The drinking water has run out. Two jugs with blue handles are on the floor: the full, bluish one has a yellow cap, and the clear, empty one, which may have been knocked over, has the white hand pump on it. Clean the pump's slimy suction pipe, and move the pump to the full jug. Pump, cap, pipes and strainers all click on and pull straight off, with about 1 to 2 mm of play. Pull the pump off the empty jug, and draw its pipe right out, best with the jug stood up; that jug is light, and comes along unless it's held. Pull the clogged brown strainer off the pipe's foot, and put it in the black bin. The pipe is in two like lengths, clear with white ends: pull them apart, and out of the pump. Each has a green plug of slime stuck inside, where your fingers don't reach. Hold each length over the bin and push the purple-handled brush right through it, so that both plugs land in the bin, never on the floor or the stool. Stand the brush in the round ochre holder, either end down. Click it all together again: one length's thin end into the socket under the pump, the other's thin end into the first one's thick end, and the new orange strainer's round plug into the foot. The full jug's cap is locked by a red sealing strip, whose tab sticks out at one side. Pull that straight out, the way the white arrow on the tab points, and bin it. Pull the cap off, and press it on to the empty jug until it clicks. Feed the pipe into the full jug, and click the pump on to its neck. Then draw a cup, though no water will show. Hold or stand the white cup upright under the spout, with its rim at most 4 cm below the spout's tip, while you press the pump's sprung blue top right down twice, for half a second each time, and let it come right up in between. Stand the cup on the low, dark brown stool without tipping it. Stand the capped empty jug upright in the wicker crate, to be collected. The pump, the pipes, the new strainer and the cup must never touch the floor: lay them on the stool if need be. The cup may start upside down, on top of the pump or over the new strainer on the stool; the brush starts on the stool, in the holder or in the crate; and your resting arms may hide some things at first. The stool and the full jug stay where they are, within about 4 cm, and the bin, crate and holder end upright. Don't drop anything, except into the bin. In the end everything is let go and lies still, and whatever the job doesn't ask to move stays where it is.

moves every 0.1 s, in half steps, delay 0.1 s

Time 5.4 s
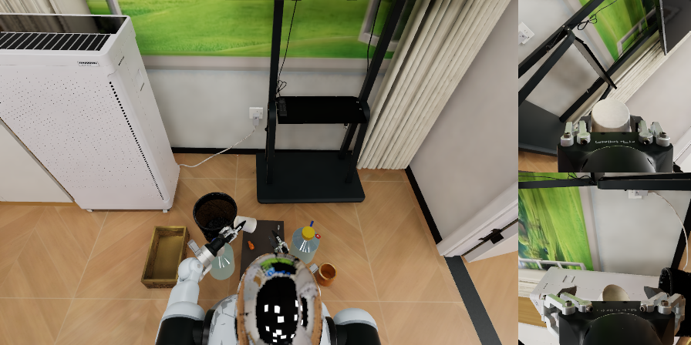C552 R516785389444478580491597521102e576769247 L491779402568484571538424447057e435771261

L557510525495496448490e550514541
L541508516498498466490
L531508510497498478490
L510502505497500490490e495500512
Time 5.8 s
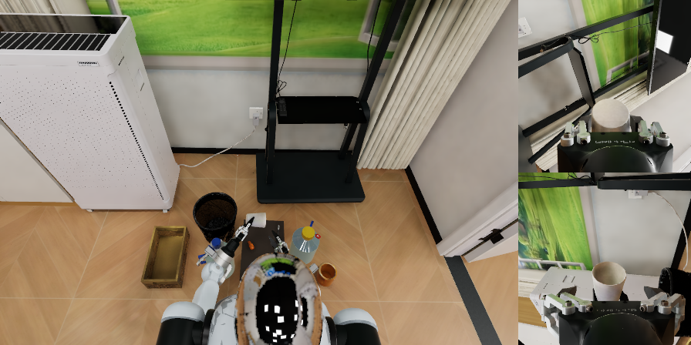C552 R516785389444478580491597521102e576769247 L502780406556464574511414450057e446774267

Le480498509
hold
hold
hold
